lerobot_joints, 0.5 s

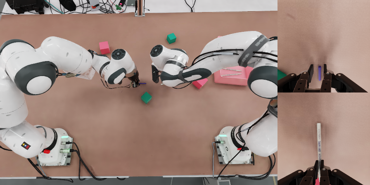R joints 35 24 13 -121 -23 121 -27, 364 -207 57, -2 -41 -91, 100 3 -3, 9. L joints -34 31 -18 -124 0 165 -139, 369 31 26, 1 -24 -97, 100 3 1, 27. Camera -93 21 1040, 36 0 -93, -1 -100 -1
{"right_j1.pos": 35.1, "right_j2.pos": 24.0, "right_j3.pos": 12.8, "right_j4.pos": -120.6, "right_j5.pos": -23.3, "right_j6.pos": 121.4, "right_j7.pos": -27.1, "right_grip.pos": 10, "left_j1.pos": -34.0, "left_j2.pos": 31.2, "left_j3.pos": -18.1, "left_j4.pos": -123.5, "left_j5.pos": -0.1, "left_j6.pos": 164.7, "left_j7.pos": -139.3, "left_grip.pos": 30}

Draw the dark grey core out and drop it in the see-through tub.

{"right_j1.pos": 41.3, "right_j2.pos": 30.1, "right_j3.pos": 11.6, "right_j4.pos": -107.7, "right_j5.pos": -26.4, "right_j6.pos": 105.2, "right_j7.pos": -23.3, "right_grip.pos": 0, "left_j1.pos": -17.2, "left_j2.pos": 39.9, "left_j3.pos": -36.6, "left_j4.pos": -124.3, "left_j5.pos": -8.5, "left_j6.pos": 180.0, "left_j7.pos": -124.3, "left_grip.pos": 30}
